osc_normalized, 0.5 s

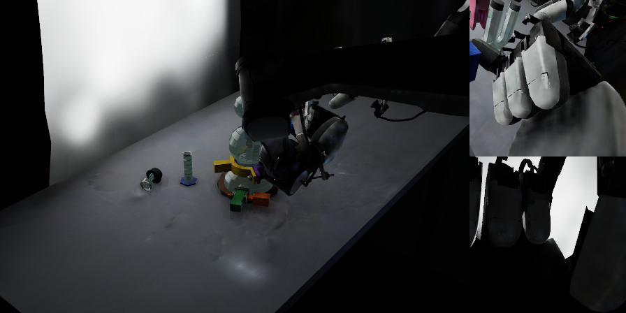R 396 -125 160, 22 95 -20, -97 22 -3, 29, tips 43 101 69, 46 46 74, 27 74 5, 40 74 -9, 51 73 -27. L 392 15 150, 82 -26 -51, -35 -93 -8, 15, tips 36 -93 67, 35 -51 69, 12 -75 5, 24 -76 -10, 38 -77 -26. Camera -248 942 737, 56 -66 -51, -76 -65 0

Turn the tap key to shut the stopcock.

[0.000, 0.000, 0.000, 0.000, 0.000, 0.000, 0.27, 0.000, 0.000, 0.000, 0.000, 0.000, 0.000, 0.000, 0.000, 0.000, 0.000, 0.000, 0.000, 0.000, 0.000, 0.000, 0.006, 0.017, 0.001, -0.453, 0.142, 0.003, 1.00, 0.000, 0.000, 0.000, 0.000, 0.000, 0.000, 0.000, 0.000, 0.000, 0.000, 0.000, 0.000, 0.000, 0.000, 0.000]
